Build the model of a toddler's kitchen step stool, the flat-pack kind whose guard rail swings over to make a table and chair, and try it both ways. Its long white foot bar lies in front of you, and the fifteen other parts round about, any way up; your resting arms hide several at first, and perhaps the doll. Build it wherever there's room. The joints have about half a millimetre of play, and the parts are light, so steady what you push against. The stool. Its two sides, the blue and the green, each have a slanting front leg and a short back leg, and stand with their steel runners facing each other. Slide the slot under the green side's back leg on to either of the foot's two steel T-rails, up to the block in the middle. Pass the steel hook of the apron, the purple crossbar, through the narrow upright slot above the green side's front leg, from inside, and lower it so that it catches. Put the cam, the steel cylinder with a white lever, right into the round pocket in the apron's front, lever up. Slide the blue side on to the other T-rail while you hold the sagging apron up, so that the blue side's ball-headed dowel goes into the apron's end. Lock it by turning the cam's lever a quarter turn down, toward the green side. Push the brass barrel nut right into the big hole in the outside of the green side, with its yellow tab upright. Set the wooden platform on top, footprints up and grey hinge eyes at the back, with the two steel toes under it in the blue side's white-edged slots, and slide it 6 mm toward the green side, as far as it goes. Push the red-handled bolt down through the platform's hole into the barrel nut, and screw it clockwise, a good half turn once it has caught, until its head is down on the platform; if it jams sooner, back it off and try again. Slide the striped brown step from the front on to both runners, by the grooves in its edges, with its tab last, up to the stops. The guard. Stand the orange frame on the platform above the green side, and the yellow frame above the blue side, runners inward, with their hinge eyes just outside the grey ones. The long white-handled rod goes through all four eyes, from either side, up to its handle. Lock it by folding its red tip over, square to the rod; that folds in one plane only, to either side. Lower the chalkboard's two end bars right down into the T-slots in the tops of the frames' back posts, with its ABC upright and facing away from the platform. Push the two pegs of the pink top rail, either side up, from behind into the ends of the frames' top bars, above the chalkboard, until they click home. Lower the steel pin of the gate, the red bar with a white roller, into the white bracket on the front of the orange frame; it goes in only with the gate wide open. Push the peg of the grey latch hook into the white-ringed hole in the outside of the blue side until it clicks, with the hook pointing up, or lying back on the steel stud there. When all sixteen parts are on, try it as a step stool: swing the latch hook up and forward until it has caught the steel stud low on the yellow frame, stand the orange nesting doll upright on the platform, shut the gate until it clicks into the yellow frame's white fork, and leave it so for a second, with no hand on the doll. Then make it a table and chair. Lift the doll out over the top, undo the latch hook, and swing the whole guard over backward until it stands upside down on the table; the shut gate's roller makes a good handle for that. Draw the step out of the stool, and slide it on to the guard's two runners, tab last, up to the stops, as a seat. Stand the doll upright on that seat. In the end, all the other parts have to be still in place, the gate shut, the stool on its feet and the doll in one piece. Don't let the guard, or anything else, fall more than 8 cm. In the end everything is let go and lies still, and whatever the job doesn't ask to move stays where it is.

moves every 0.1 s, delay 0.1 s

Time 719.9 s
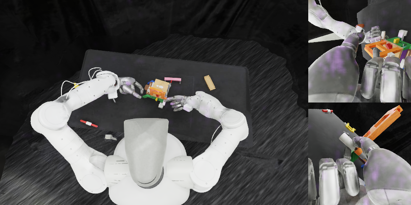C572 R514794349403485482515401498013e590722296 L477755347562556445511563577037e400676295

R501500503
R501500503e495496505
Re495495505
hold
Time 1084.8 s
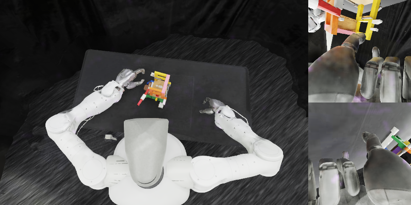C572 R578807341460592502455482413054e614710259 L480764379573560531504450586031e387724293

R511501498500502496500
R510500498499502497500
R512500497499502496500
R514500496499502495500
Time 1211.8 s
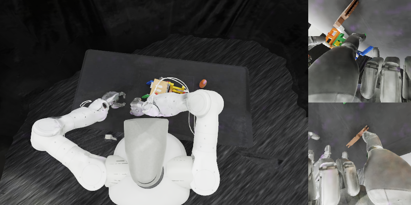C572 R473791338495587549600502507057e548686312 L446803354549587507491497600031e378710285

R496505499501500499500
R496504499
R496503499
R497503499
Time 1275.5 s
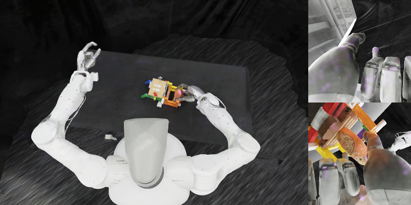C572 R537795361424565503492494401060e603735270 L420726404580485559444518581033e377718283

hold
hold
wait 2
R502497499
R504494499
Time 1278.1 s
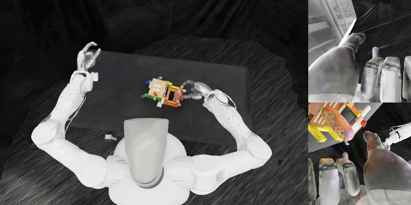C572 R543777359424565503492494401062e610725265 L420726404580485559444518581036e377718283

R508494497500500500515 L500500500500500500524
R508494496500500500513 L500500500500500500517
R508495496500500500507 L500500500500500500509
R507495497
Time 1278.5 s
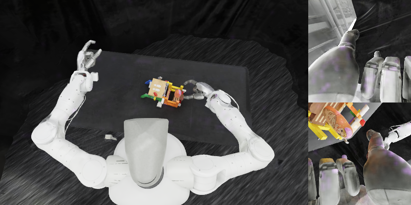C572 R546775358424565503492494401076e611723263 L420726404580485559444518581061e377718283

R506495497
R504497498
R504498498500500500513 L500500500500500500516e500506499
R504497498500500500513 L500500500500500500516e500507499
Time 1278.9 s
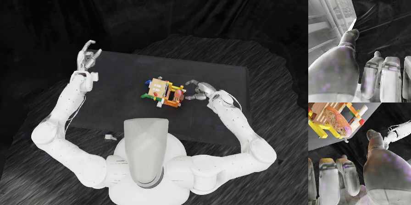C572 R549774357424565503492494401080e612721261 L420725404580485559444518581065e377718283

R504497498500500500507 L500502500500500500509
R504497498
R504497498
R503498499
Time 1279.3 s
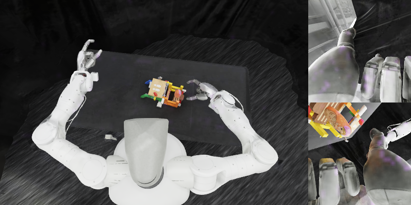C572 R550772356424565503491494401089e612720260 L420726404580485559444518581077e378720283

R503498499
R503498498
R503498498
R503498499
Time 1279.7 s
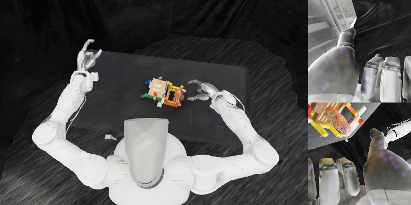C572 R552772356424565503491494401089e613719260 L420726404580485559444518581077e378720283

R502498499
R502498499500500500505 L500500500500500500516
R503498499500500500505 L500500500500500500516
R503498498 L500500500500500500509e500506498
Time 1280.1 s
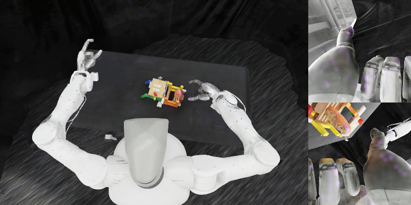C572 R553771355424565503491494401091e613718259 L420726405580485559444518581088e378720282

R503498498 Le500506498
R503498499
R501498499
hold
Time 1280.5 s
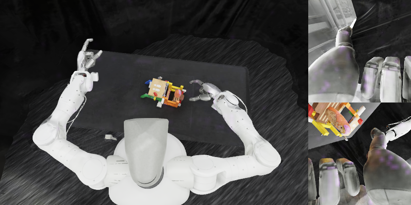C572 R554770355424565503491494401092e613717258 L420726405580485559444518581092e378721282

hold
hold
hold
hold
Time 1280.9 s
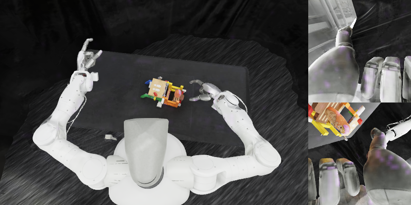C572 R554770355424565503491494401092e613717258 L420726405580485559444518581092e378721282

hold
hold
hold
hold
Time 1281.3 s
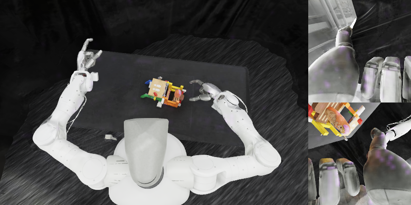C572 R554770355424565503491494401093e613717258 L420726405580485559444518581092e378722282

hold
hold
hold
hold
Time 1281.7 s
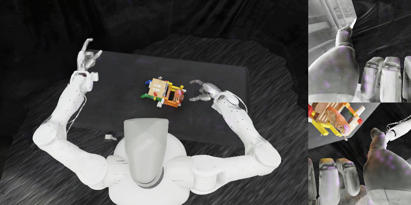C572 R554770355424565503491494401093e613717258 L420726405580485559444518581092e378722282

hold
hold
hold
hold
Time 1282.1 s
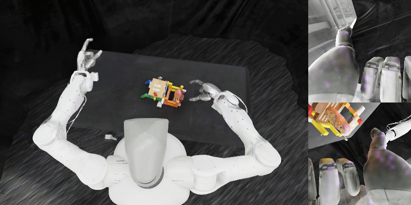C572 R554770355424565503491494401093e613717258 L420726405580485559444518581092e378722282

done
